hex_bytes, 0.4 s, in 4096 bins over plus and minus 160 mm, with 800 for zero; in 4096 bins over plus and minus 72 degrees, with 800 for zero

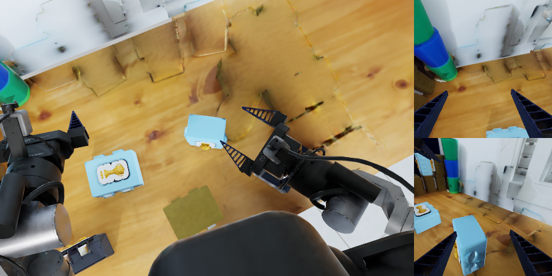R 61 857 183, -82 15 56, 55 -12 83, 87. L -322 784 181, -17 58 80, 98 1 20, 103. Camera 1016, 0 98 18, 100 0 0

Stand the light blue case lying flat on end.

62F7C8736A2681E81D2BB800800800800800800000
